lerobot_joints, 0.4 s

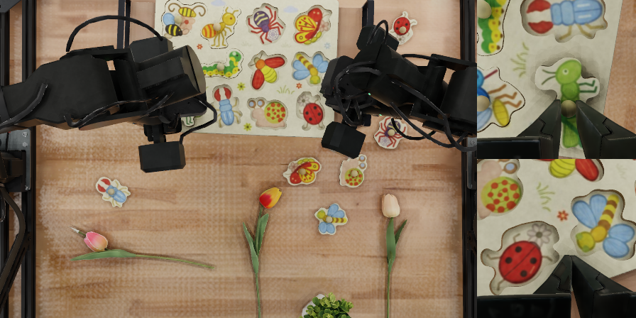R joints -18 79 57 -35 0 0, 119 -128 164, 19 52 -83, 94 -34 1, 0. L joints 16 97 83 -63 3 9, 89 113 175, 2 -25 -97, -99 -11 1, 11. Camera 3 5 871, 1 1 -100, 0 -100 -1
{"right_j1.pos": -18.0, "right_j2.pos": 79.3, "right_j3.pos": 57.4, "right_j4.pos": -35.0, "right_j5.pos": 0.3, "right_j6.pos": 0.0, "right_grip.pos": 0, "left_j1.pos": 15.5, "left_j2.pos": 96.8, "left_j3.pos": 82.7, "left_j4.pos": -62.6, "left_j5.pos": 2.8, "left_j6.pos": 9.2, "left_grip.pos": 14}

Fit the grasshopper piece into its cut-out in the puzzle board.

{"right_j1.pos": -18.0, "right_j2.pos": 79.3, "right_j3.pos": 57.4, "right_j4.pos": -35.0, "right_j5.pos": 0.3, "right_j6.pos": 0.0, "right_grip.pos": 0, "left_j1.pos": 15.5, "left_j2.pos": 96.8, "left_j3.pos": 80.8, "left_j4.pos": -60.8, "left_j5.pos": 2.8, "left_j6.pos": 9.3, "left_grip.pos": 0}
